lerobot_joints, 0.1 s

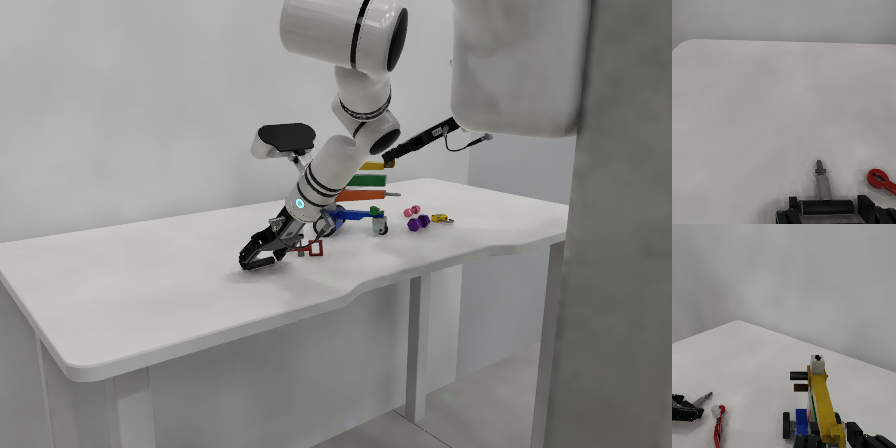R joints -28 112 -133 -115 -159 -21 -198, 314 -50 157, 72 49 -49, 56 -83 0, 30. L joints 9 -100 147 95 37 -44 -84, 309 247 20, 70 3 -72, 5 -100 0, 61. Camera -465 763 318, 73 -63 -26, -65 -76 0
{"right_j1.pos": -28.2, "right_j2.pos": 111.8, "right_j3.pos": -132.7, "right_j4.pos": -114.6, "right_j5.pos": -158.7, "right_j6.pos": -21.3, "right_j7.pos": -198.5, "right_grip.pos": 49, "left_j1.pos": 9.0, "left_j2.pos": -99.8, "left_j3.pos": 146.7, "left_j4.pos": 95.4, "left_j5.pos": 36.8, "left_j6.pos": -43.7, "left_j7.pos": -83.6, "left_grip.pos": 98}

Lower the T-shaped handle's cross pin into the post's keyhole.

{"right_j1.pos": -28.2, "right_j2.pos": 111.8, "right_j3.pos": -132.7, "right_j4.pos": -114.6, "right_j5.pos": -158.7, "right_j6.pos": -21.3, "right_j7.pos": -198.5, "right_grip.pos": 50, "left_j1.pos": 8.2, "left_j2.pos": -100.2, "left_j3.pos": 146.5, "left_j4.pos": 94.1, "left_j5.pos": 36.7, "left_j6.pos": -43.0, "left_j7.pos": -84.0, "left_grip.pos": 100}
